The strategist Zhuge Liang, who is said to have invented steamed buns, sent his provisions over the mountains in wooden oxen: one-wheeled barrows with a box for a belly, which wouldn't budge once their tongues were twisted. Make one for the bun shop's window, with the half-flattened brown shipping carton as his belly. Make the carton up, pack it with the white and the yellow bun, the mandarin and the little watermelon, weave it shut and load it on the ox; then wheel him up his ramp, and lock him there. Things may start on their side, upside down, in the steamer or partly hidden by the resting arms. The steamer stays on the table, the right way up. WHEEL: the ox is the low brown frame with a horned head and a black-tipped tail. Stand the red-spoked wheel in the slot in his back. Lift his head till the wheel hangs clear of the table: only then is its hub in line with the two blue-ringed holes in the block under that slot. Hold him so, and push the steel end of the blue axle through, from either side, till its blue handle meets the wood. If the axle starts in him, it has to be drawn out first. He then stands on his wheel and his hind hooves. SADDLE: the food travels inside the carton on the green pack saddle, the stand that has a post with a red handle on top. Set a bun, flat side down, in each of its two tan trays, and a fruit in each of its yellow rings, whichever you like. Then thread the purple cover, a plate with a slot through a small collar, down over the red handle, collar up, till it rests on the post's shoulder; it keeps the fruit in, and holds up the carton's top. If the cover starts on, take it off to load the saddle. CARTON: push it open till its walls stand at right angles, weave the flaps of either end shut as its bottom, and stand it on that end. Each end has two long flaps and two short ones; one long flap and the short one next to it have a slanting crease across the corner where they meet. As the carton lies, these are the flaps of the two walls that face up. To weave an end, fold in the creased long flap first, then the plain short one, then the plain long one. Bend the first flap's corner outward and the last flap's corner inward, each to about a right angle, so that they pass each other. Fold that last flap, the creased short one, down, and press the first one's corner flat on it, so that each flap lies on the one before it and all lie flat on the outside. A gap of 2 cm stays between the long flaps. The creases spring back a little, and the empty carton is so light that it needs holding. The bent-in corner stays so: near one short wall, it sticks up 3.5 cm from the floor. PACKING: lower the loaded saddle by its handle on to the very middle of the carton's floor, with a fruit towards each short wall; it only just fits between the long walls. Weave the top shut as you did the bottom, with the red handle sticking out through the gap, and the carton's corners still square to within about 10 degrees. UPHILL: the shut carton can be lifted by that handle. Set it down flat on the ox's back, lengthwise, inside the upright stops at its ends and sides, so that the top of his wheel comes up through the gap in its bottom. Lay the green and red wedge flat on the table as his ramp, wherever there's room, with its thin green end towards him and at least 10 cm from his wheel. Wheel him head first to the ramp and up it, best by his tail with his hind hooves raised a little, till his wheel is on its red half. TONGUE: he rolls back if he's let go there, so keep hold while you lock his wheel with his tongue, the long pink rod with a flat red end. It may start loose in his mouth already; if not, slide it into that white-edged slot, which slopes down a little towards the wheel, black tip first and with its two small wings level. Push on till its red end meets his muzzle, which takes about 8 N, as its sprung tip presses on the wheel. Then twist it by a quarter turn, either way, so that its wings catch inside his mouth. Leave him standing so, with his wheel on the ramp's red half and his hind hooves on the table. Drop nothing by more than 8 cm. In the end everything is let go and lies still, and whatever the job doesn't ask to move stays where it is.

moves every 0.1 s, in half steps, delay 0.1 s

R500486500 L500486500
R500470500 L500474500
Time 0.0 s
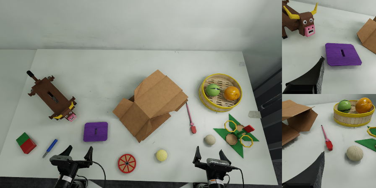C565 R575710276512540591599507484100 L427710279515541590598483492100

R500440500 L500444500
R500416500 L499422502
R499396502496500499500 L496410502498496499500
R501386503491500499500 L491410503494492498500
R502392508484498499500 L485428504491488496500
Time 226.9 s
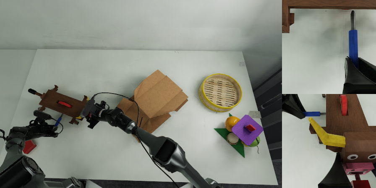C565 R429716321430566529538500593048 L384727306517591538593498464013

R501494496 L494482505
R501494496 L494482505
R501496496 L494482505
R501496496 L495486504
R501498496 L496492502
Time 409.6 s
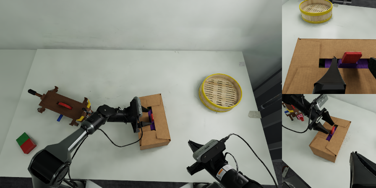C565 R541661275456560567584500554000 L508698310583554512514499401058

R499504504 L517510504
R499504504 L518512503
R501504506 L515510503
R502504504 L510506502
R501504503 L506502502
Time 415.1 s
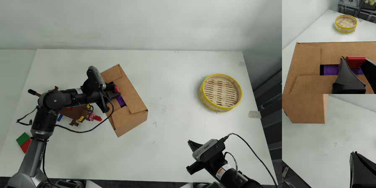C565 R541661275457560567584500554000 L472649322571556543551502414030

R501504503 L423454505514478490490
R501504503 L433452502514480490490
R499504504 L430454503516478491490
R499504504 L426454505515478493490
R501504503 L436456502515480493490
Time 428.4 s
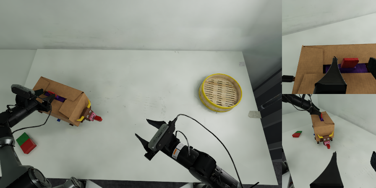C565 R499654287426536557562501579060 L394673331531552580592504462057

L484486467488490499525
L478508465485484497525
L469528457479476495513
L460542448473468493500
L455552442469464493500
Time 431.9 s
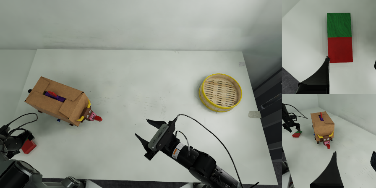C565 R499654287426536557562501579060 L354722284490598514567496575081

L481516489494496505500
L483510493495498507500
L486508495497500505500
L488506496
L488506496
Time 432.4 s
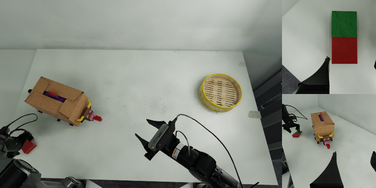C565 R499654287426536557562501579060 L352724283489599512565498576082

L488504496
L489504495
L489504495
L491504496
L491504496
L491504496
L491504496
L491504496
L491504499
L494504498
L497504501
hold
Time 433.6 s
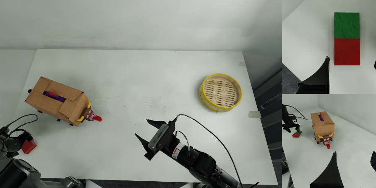C565 R499654287426536557562501579060 L351724283488599511565500576081

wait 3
L499512502
L499524502
L496540502
L499554502
L500554500
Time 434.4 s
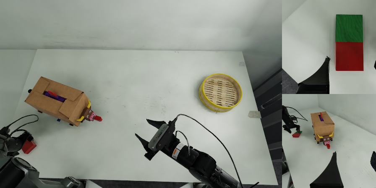C565 R499654287426536557562501579060 L349729283486598511565500576082

L502546501
L504528501
L506516499
L508508498
L508506498
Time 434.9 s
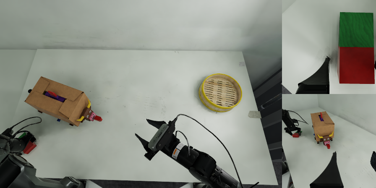C565 R499654287426536557562501579060 L348734283486598511564501576082

L509506497501500498460
L509506497501500498460
L508506498501500498460
L508504498499500497460
L508504498499500497460
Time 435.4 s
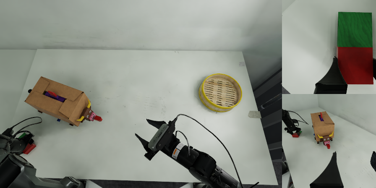C565 R499654287426536557562501579060 L349734283486598511565500576056

L508504498499500497460
L508490498
L508478498
L509456497
L508434498
L510432502
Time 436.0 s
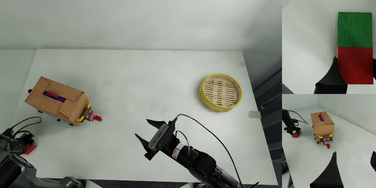C565 R499654287426536557562501579060 L351732282489599510565500576056

L512440504504500505490
L533460501504498505490
L554474499502496504490
L578488496501494503490
L585492493502492501490
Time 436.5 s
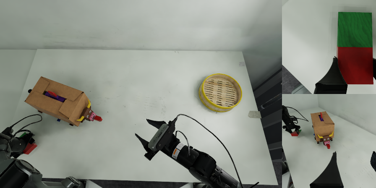C565 R499654287426536557562501579060 L359726282489599509563500578056

L578492496502492504490
L574492498504494505490
L576492499505494506490
L580492497504492505490
L553492500504494505490
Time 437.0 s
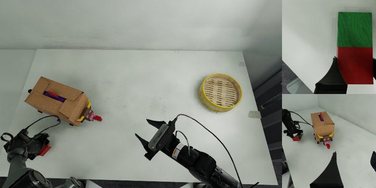C565 R499654287426536557562501579060 L377727280488599508559500581056

L553492500504494505490
L564494498505494503490
L570494497505494503490
L574496498503492502490
L579496499503492502490
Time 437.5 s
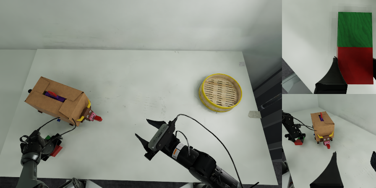C565 R499654287426536557562501579060 L390727280487599508556501583056

L558496497502494501490
L559496495502492501490
L567498498499492502490
L581498503501492503490
L583498504502490501490
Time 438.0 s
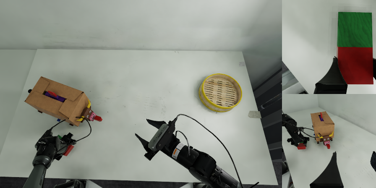C565 R499654287426536557562501579060 L405728281486599508553500585056

L581498505500490500490
L580500507500488500490
L553498505499492502490
L554498513501492503490
L562496519501492503490
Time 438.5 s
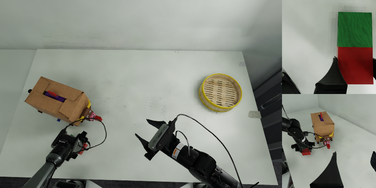C565 R499654287426536557562501579060 L420728282486599508548500588056

L560496519501492503490
L562496523499490502490
L566498524499490502490
L573498528499492502490
L576498531501492503490
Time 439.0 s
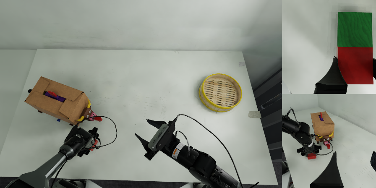C565 R499654287426536557562501579060 L435729287486599507543500590056

L575498532501490503490
L575498532501490503490
L548496521499492502490
L548494526499494502490
L554494530499494502490
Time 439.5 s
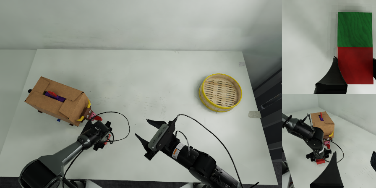C565 R499654287426536557562501579060 L449730294485599507539500592056

L561494535499494502490
L555492543
L544492545
L530490533
L518494527
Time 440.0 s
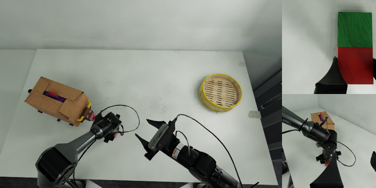C565 R499654287426536557562501579060 L460731304485599507537499593056

L507498525
L494504520
L486506513
L482506509
L484504509
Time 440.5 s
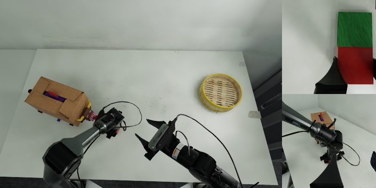C565 R499654287426536557562501579060 L460733308484599506536500593056

L485506507
L483506503
L483508503
L483508503
L483506500
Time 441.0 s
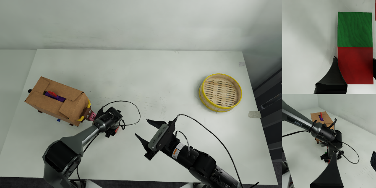C565 R499654287426536557562501579060 L458734309485599506536500593056

L484506499
L485504497
L485504497
L485504497
L485504497
L485504497
L488504496
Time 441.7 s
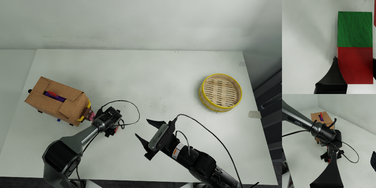C565 R499654287426536557562501579060 L458734309485599506536500593056

L491504496
L491504496
L492504494
L492504494
L493504495
L493504495
L493504495
L493504495
L493504495
L492504497
L492504497
L493504495
R511508495 L495504497499500502523
R520516492500502500500 L493504495499498502523
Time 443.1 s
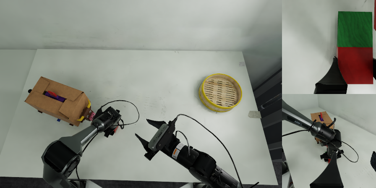C565 R499654287426536557562501579060 L457734309485599507537499593059

R540534481500504500500 L502492494499498502519
R557544474500508500500 L517476493
R546534479500506500500 L521476495
R551536479502508501500 L526464494
R558540477502508501500 L535452492
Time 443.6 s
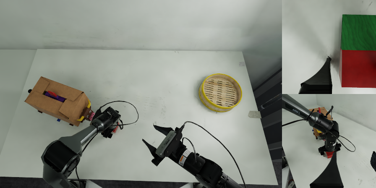C565 R506661282428536559564501577060 L456734308483598505536502593078

R564548474500508500500 L538446490
R567550473500508500500 L530442482505500496500
R569552470500508500500 L519442472506500492500
R548540477 L514454476505500493500
R537534482 L502452462507500490500
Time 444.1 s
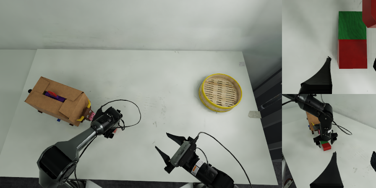C565 R519669277431534563568501574060 L459725307485598509537497593078

R530528484498504499500 L491444450508502488500
R524526487 L493450454508500488500
R515520493 L495446455511502488479
R509514497 L491442450512502486479
R507512497 L493446454512502486489
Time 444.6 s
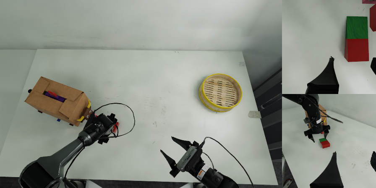C565 R522671275431534564568501573060 L454716298491598515538489592058

R507512497 L490442452512502486500
R507512497 L484438445510502485500
R507512497 L486444449509502487500
R505512496 L479444449509502487500
R505512496 L473444447509502487500
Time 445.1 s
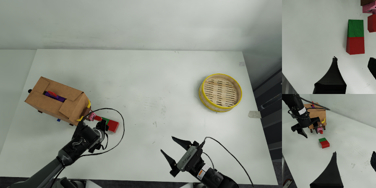C565 R522671275431534564569501573060 L450705290499597525537477590057

R505512496 L481456457505502489500
R505512496 L477470470501500491500
R505512496 L470478480498496492500
R505512496 L454486490498492492500
R505510496 L442490499496488492500
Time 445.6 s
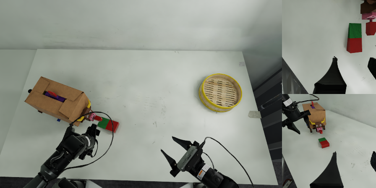C565 R522671275432534565569501572060 L442699286504596528534472590057

R503508495 L433496505494486491500
R502508497 L434496508494484491500
R502508497 L434498508497484491500
R504508498 L435496509497484491500
R504508498 L434496510498484489500
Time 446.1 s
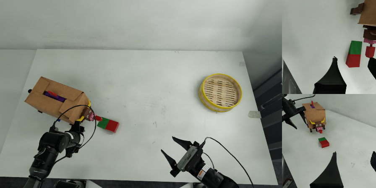C565 R522671275432534565569501572060 L425700288503597526519474595057

R502508497 L435496513500486490500
R502508497 L433498517501488488500
R502508497 L432496521504488488500
R502508497 L457492519504494491500
R502508497 L455490523507496490500
